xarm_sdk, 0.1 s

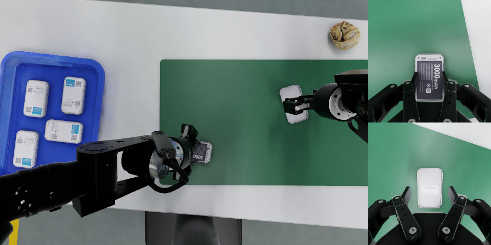R 392 -265 61, 17 6 -98, 32 -95 0, 74. L 236 6 29, -5 -36 -93, -99 14 0, 47. Camera 307 31 695, 1 1 -100, 4 -100 -1
right.set_servo_cartesian([391.6, -265.5, 60.7, -179.8, -10.4, 18.7])
right.set_gripper_position(716)
left.set_servo_cartesian([236.2, 5.7, 28.9, -179.8, -21.5, -97.9])
left.set_gripper_position(459)

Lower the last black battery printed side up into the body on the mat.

right.set_servo_cartesian([391.7, -265.6, 60.7, -179.8, -10.4, 18.7])
right.set_gripper_position(723)
left.set_servo_cartesian([236.1, 5.8, 29.1, -179.8, -21.5, -97.9])
left.set_gripper_position(605)
